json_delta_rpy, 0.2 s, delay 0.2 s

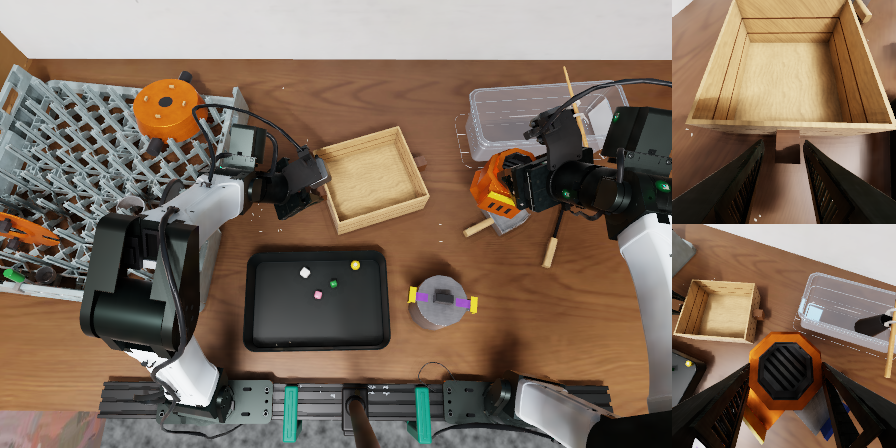R 361 -261 208, 58 25 -78, 39 -92 -1, 68. L 393 84 50, 25 -66 -71, -94 -33 -3, 39. Camera 64 35 789, 33 1 -94, 1 -100 0

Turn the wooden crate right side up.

{"right": {"position": {"x": 7.1, "y": 25.1, "z": -1.6}, "rotation": {"roll": -0.1, "pitch": -0.3, "yaw": 4.7}, "grip": 0.30}, "left": {"position": {"x": -4.4, "y": 12.6, "z": 16.0}, "rotation": {"roll": -0.4, "pitch": -0.2, "yaw": 0.1}, "grip": 0.44}}
